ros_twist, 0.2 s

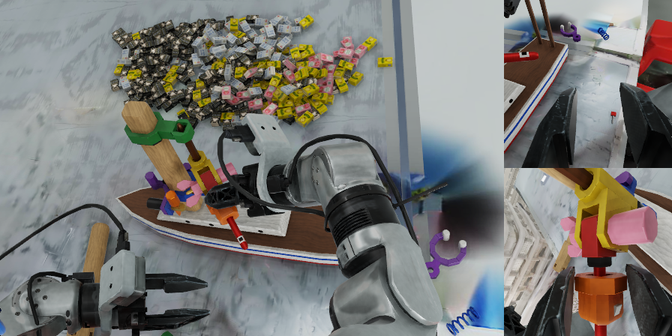R 321 9 163, 16 84 -51, 48 -52 -71, 36. L 186 14 159, 24 -90 -36, -97 -26 0, 29. Camera 0 -198 717, 53 25 -81, 14 -97 -21

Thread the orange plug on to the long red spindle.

right_twist: {linear: {x: 0.013, y: 0.008, z: 0.003}, angular: {x: 0.00, y: 0.00, z: 0.00}}
right_gripper: {position: 0.000}
left_twist: {linear: {x: 0.000, y: 0.000, z: 0.000}, angular: {x: 0.00, y: 0.00, z: 0.00}}
left_gripper: {position: 0.030}
